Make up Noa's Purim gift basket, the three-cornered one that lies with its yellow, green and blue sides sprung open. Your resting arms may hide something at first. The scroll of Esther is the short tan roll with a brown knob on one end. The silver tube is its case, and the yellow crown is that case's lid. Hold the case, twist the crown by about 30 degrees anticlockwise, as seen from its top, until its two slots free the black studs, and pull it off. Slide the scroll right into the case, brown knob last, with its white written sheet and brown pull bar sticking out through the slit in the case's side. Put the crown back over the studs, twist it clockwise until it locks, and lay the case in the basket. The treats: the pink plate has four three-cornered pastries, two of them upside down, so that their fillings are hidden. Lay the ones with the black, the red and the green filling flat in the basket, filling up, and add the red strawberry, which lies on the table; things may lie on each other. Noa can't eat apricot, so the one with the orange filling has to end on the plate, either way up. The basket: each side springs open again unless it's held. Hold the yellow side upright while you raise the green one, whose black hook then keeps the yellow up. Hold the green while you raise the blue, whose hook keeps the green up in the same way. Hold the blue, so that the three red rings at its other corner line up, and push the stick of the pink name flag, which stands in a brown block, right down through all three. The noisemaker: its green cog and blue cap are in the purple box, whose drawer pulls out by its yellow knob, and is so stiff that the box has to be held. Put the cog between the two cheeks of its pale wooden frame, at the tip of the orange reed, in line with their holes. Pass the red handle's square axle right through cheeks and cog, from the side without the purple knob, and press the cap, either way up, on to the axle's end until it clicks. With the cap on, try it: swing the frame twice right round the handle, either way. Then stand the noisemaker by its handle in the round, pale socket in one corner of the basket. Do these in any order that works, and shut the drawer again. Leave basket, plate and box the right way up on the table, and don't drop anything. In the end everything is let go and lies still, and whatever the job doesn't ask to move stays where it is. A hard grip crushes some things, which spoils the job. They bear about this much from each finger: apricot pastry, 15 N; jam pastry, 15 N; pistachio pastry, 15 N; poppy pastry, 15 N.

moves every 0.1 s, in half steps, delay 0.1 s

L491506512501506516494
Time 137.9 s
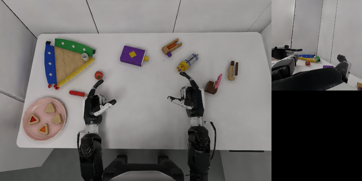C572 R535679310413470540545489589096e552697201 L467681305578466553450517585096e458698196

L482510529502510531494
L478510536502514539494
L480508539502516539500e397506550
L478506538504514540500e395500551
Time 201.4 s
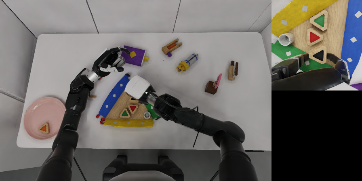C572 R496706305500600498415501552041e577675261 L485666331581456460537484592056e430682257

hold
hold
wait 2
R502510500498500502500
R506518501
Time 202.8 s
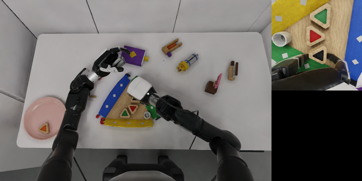C572 R497712306498600499415499553041e575681254 L485666331581456460537484592056e430683257

R498504500498500500521
R500500502500500500509
hold
hold
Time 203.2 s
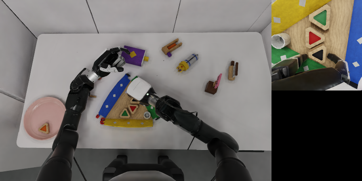C572 R496713306498600498415499553049e574682254 L485666331581456460537484592056e430683257

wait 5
R501450506505500503500
R501398515509498506500
R538402524512498501500
R579436531510502492500e550470513
R605464536509504488500e568470498
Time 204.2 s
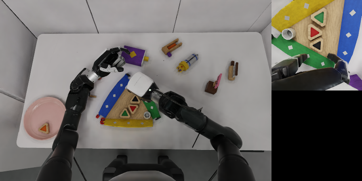C572 R500699308497600503414496551049e578678257 L485666331581456460537484592056e430683257

R604466540514502491500
R607466545516502491500
R609466545514502491500
R609466545514502491500
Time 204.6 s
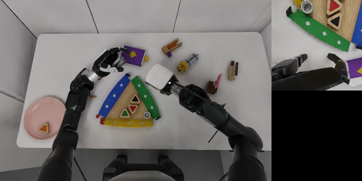C572 R519693315504599510414499551049e591671256 L485666331581456460537484592056e430683257

R609464545516502491500
R607464545516502491500
R607466543514502491500
R607466543514504491500
